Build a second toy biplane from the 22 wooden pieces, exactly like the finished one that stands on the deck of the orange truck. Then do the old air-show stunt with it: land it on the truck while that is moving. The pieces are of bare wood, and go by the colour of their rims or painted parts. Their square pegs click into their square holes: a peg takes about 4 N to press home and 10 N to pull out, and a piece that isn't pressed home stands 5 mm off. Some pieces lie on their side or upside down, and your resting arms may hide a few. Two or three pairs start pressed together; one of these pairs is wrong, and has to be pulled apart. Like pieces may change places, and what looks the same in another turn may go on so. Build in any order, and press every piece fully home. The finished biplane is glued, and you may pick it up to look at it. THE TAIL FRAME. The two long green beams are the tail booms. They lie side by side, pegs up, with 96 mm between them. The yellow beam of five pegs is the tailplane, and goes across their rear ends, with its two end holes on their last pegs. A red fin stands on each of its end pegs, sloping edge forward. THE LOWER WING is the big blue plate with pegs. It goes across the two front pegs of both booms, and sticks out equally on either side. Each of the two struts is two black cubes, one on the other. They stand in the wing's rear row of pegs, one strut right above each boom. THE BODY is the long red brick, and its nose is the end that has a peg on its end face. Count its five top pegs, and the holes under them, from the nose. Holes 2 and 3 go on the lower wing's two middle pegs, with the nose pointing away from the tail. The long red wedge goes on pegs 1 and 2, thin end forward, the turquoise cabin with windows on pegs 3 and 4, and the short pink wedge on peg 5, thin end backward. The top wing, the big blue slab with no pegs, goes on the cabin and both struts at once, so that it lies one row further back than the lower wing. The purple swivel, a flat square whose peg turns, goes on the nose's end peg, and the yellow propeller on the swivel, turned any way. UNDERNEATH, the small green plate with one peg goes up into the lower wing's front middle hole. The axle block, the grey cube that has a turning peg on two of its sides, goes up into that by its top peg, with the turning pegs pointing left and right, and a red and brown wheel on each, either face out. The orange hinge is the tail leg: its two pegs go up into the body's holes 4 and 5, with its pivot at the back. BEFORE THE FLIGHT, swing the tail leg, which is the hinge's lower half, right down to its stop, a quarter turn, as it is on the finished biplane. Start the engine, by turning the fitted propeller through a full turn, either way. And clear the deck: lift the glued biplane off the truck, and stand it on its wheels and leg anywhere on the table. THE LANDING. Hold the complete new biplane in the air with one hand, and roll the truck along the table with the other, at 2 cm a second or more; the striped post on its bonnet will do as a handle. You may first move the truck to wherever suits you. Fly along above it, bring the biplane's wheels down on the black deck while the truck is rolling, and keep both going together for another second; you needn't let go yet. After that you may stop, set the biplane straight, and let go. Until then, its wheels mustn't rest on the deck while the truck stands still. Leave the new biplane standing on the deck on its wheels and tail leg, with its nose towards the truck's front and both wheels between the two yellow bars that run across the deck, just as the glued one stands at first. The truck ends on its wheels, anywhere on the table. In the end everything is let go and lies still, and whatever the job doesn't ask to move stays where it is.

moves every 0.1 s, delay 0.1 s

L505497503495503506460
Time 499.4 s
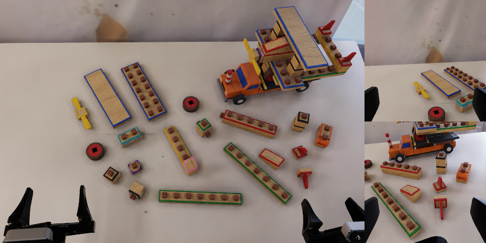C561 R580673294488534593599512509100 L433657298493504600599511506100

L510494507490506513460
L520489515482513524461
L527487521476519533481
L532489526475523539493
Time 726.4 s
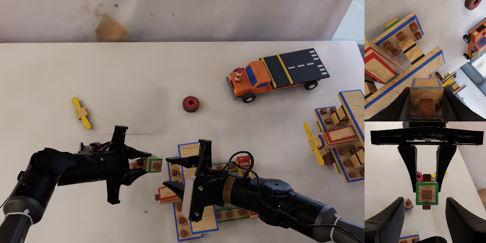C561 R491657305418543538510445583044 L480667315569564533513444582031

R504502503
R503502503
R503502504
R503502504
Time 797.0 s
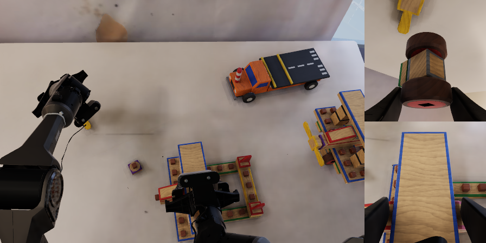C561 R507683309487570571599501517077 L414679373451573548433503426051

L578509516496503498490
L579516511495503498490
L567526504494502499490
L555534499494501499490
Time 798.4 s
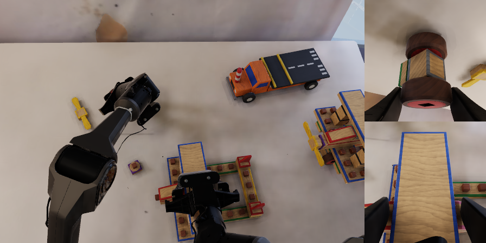C561 R507683309487570571599501517077 L450695380454577544429498429051

hold
hold
L501499500500500500515
L501499500500500500515
L501499500500500500513
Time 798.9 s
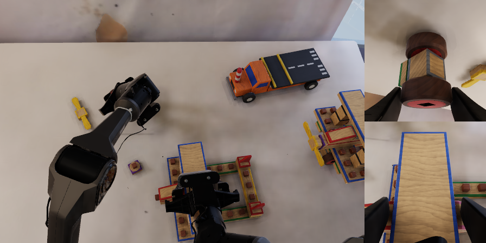C561 R507683309487570571599501517077 L450695379454577544429498429058

hold
hold
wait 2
L506487494
L512475489
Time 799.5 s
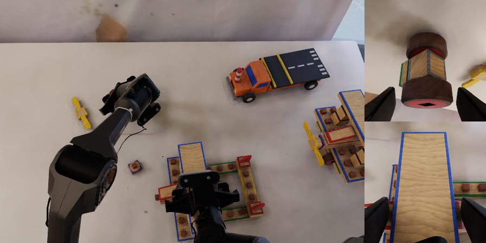C561 R507683309487570571599501517077 L451694379454577544429498430065

L525469489503499490500
L534470491505498480500
L545498494508494464500
L553525497511490453500
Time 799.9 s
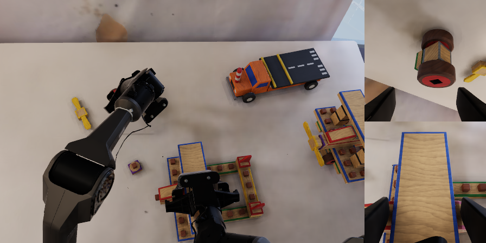C561 R507683309487570571599501517077 L459685377464580548430511429065

L552539497511484446500
L547540496510479444500
L533528497510473445500
L523517499510469446500
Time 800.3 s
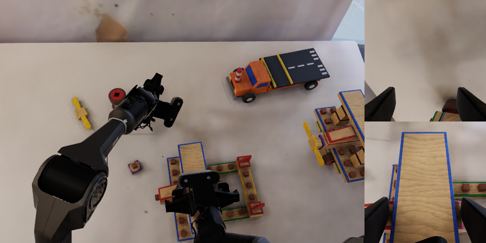C561 R507683309487570571599501517077 L476696375501583555460551424065

L513510498508467446500
L507507496507467446500
L497503493506466447500
L491500491505467446500
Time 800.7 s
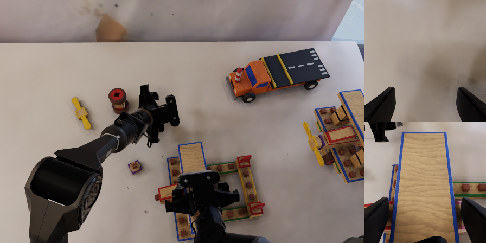C561 R507683309487570571599501517077 L481701372523570567523563426065

L477496489507465449500
L465493489508462449500
L446489484511459453500
L432486480513457455500
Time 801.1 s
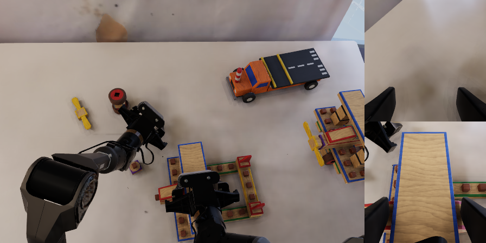C561 R507683309487570571599501517077 L475702367528551582577539450065

L430487484514461463500
L432488490515465469500
L454495504511477481500
L472502513506487490500
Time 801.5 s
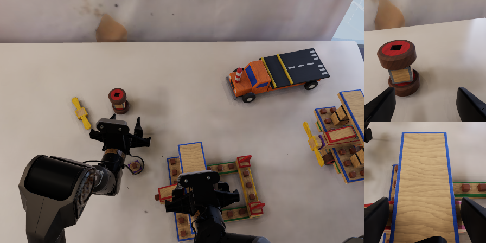C561 R507683309487570571599501517077 L456698363507530595599507490065

L486504512502494496500
L492502508502497498500
L493501503
L493502501
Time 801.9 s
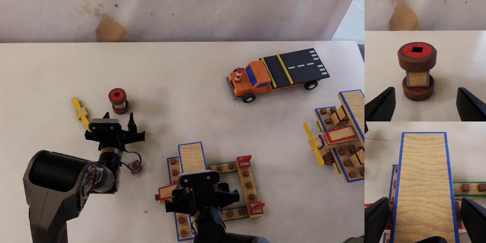C561 R507683309487570571599501517077 L452698365502527596600502497065

L494501502
L494501502
L495500501
L497499501
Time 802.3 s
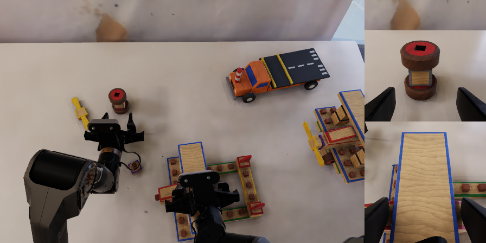C561 R507683309487570571599501517077 L451699365502527596600502498065

hold
hold
hold
L498503511500499500481
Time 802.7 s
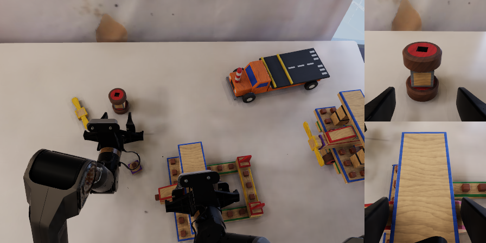C561 R507683309487570571599501517077 L451699366501526596600502498065

L496505523500499500481
L496507529500499500491
L497509529
L500510523
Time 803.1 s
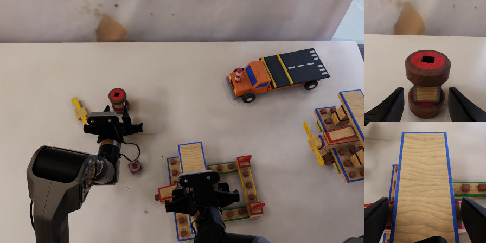C561 R507683309487570571599501517077 L449699373499524597600501501047

L502509518497501501500
L503508512497501501500
L502506507498501502500
L502505503
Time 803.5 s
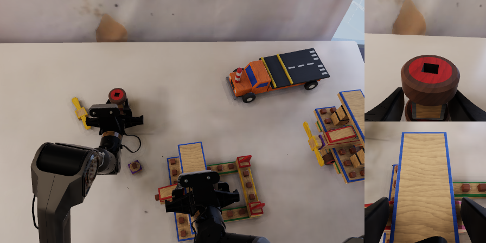C561 R507683309487570571599501517077 L449701379499525597600500501047

L501504501
L501503500
L502502500
L501502500
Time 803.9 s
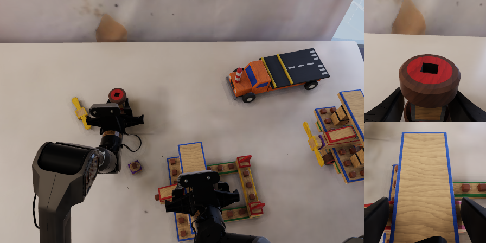C561 R507683309487570571599501517077 L449702380499525597600500501047

L501502500
hold
hold
hold
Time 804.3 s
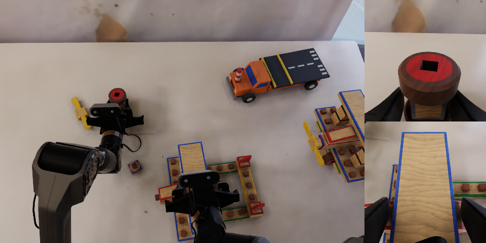C561 R507683309487570571599501517077 L449702380499526597600501501047

hold
R500500500500500500460 L501499500500501500460
R500500500500500500460 L500499500500500500460
R500500500500500500460 L500500500500500500469
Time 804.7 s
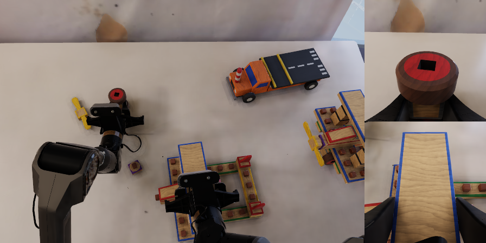C561 R507683309487570571599501517063 L449703380499526597600502500031

R500500500500500500460 L500500500500500500470
R500500500500500500460 L500500499500500500470
L500500500500500500470
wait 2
R500497500
R500493500
R500488500
R500484500
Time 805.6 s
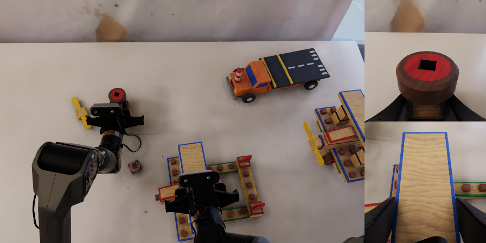C561 R507683309487570571599501517063 L449703380500526597600502500031

R501478500
R501473500
R509470504500503502490
R516468508499506503490
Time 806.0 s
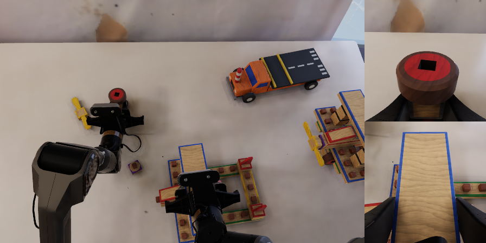C561 R507682307488572568599501517063 L449703380500526597600502500031

R532466509493510506490
R545465508488513507490
R552467500482513510490 L501486499
R554471492478512513490 L502472499501501501490
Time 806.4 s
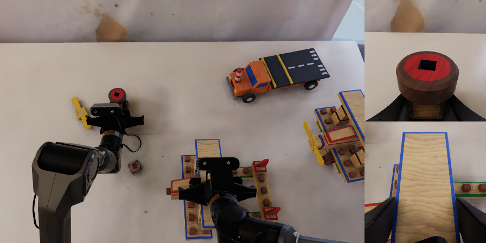C561 R518675310491579560600508504063 L449702380500526596600502500031

R544473482476507518490 L513449496506508505490
R533475475476504522490 L523433492512514510490
R516472472479499527490 L531426485516519514490
R501468473483496532490 L534425480518521517490
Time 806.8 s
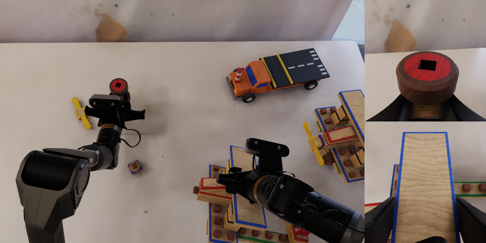C561 R535669304485592536597522486063 L454686379507520598599508491031

R489461479490495537490 L535426472520521518490
R481456485495495539490 L535427467521521519490
R478449496501496541490 L535430460523521519490
R476443505506498543490 L535433456523520519490
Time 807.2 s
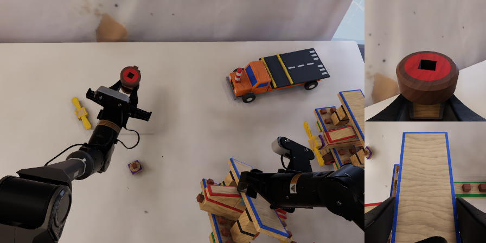C561 R536662297453586520584550482063 L466662371529504596590532471031

R481437518512502543490 L535438449524520520490
R486433527515506543490 L534442444525520520490
R497433536518510540490 L533448437526519521490
R506435541519513537490 L531453433527519521490
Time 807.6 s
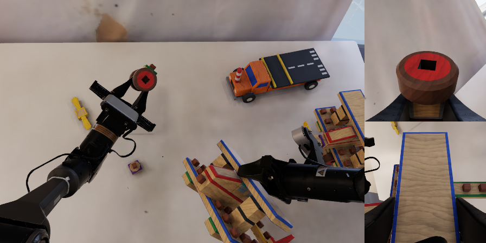C561 R533649302423558526557581486063 L477641356552490585571560464031

R513442540518515531490 L529461428527518522490
R517449538516515527490 L528468424528518522490
R515460530511512521490 L527478421528518523490
R513468523508510517490 L525484419529518524490
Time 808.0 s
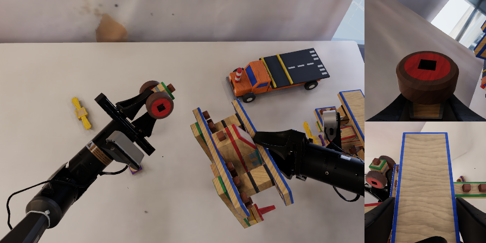C561 R538637315417531546532595494063 L487628333572483567545586474031

R506474513505506512490 L528491433524515520490
R501477506504503510490 L531495448520512516490
R498477503503501509490 L528498471511507509490
R498478502502501508490 L522500489505503504490
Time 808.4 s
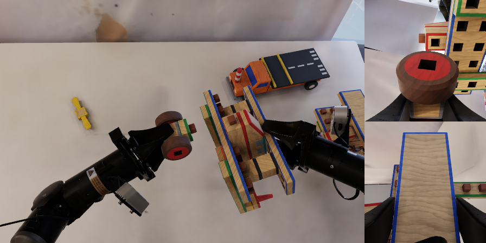C561 R541636319418525552526596496063 L497623312586484549521598495031

R498477501502501508490 L512501499
R498477501502501509490 L505498502
R498478501502501508490 L502497503
R498481500502500506490 L501497502
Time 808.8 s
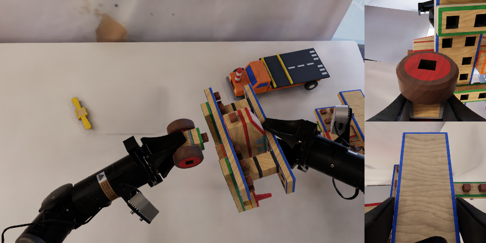C561 R541634319418522553524597496063 L501624310587486547517599498031

R498488499502499504490 L501497502
R498494498 L501497502
R499498498 L501498502
hold
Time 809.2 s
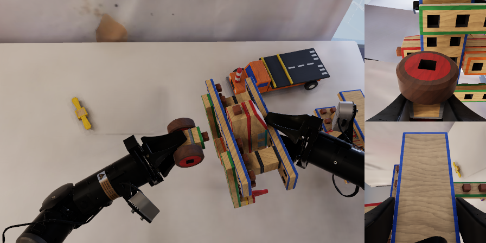C561 R541630320417517553518598497063 L501623310587485547518598498031

hold
hold
hold
hold
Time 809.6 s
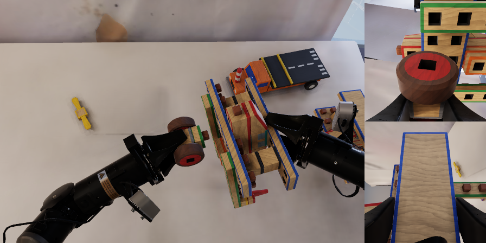C561 R541630320417517553519598497063 L501623310587485548518598497031

hold
hold
L506503501498501498490
L511506503497501496490
L511505504498500497490
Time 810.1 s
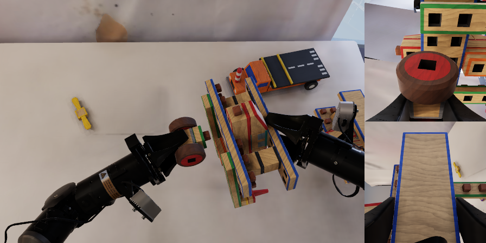C561 R541630320417517553519598498063 L503624311587485547519598495031

L508502503500500499490
L504500501
L503500501502499501490
hold
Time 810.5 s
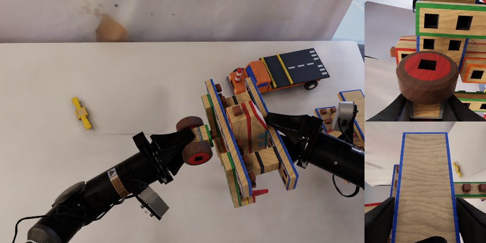C561 R541630320417517553519598498063 L505625312587484547522597494031

hold
hold
hold
hold
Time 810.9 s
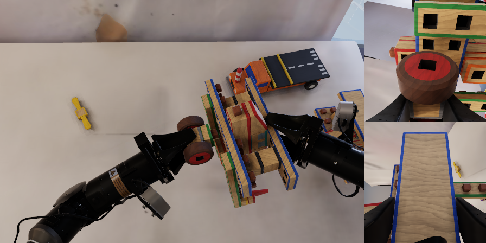C561 R541630320417517553519598498063 L506625312586484548521598495031

L501500501501500501490
L501499501502500502490
L502499501
L503499501
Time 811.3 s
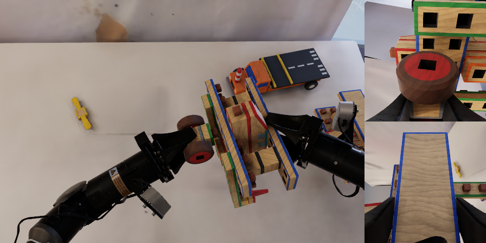C561 R541630320417517553519598498063 L506625312586484548521598496031

L504501500
L504501500
L502501500
hold
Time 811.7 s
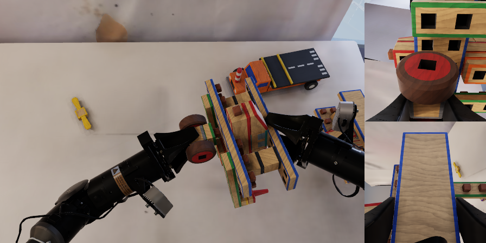C561 R541630320417517553519598498063 L507625312587485547519598497031

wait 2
L501499500
L502499500
L503499500
L503499501
L503500501
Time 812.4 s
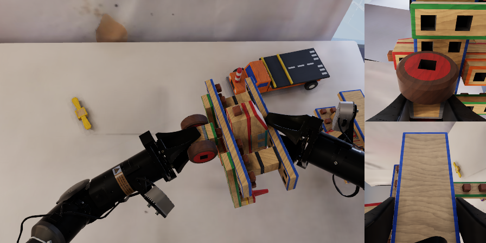C561 R541630320417517553519598498063 L508624312587485547519598497031

L503501500
L504500500
L505500501
L504500501
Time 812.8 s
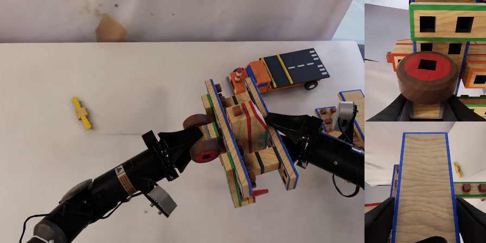C561 R541630320417517553519598498063 L509624312587485547519598497031

L502500500
hold
hold
hold
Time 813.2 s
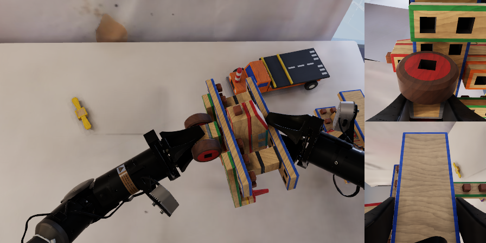C561 R541630320417517554519598498063 L509624313587484548519598497031

hold
R495502494500497499490 L504498498501501500490
R491504489500494499490 L507496498502502500490
R486506483499490498490 L509493496502504499490
R480508476499486497490 L510491493503505499490
R481507476500486497490 L508491493503505499490
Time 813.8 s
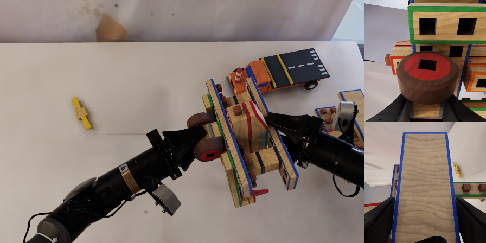C561 R541631320417517554519598497063 L510624313587485547519598497031

R481507477500487497490 L507492493503504499490
R488504485501491498490 L505494495502503499490
R494501493501496499490 L502497498501501499490
R498500497501499499490 L501499499501500500490
R501499502501501500490 L499500500500500500490
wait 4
L499500499500500500515
L498500499500500500515
L496501498500500500512
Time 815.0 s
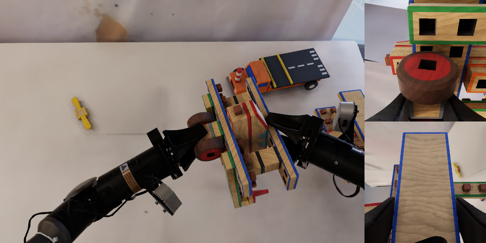C561 R541631320417518553519598498063 L510624313587485547519598497038

L493502496
L489503493
L485505490
L482507489
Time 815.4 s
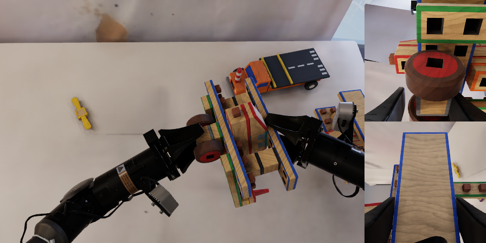C561 R541631320417518553520598499063 L509624312587484547520598497045

L480508488
L483508489
L486507489
L491505492
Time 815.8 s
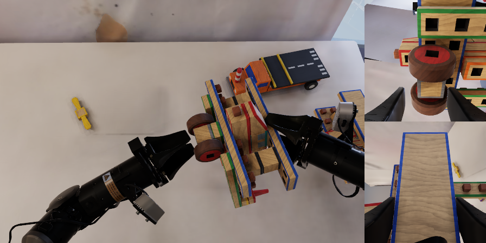C561 R541631320417518553519598498063 L503625309587484547520598497045

L495504495
L498504497
L498505498
L498505498
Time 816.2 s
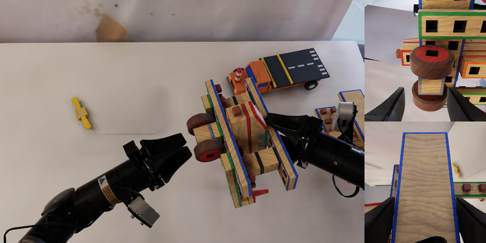C561 R541631320417518554519598498063 L501625308587484547520598497045

L498504498
L499503499
L499502499
hold
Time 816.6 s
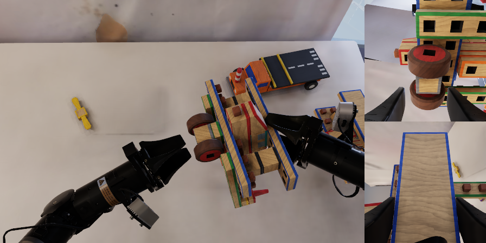C561 R541631320417518554519598498063 L501626308587484547520598497045

hold
hold
hold
R495497497501498500490 L496505495492501499500
R490494494502495500490 L492511489484501497500
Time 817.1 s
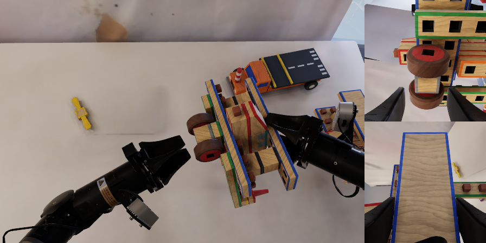C561 R541631320417518553519598498063 L501626307587484547520598496045

R484490489504492500490 L490517485470504493500
R480486486506490501490 L489521484460505490500
R482487487506491501490 L492519487454506488500
R486488489506492501490 L496515489452507488500
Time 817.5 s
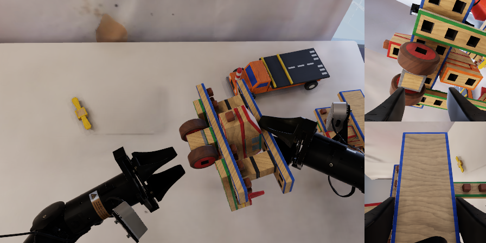C561 R536629317414516548519598501063 L498630302588491546528589465045

R492492493504495500490 L499511494451506488500
R496494496503497500490 L500507497451506489500
R498496498502498499490 L502501501452505490500
R499496498 L502498503452505490500
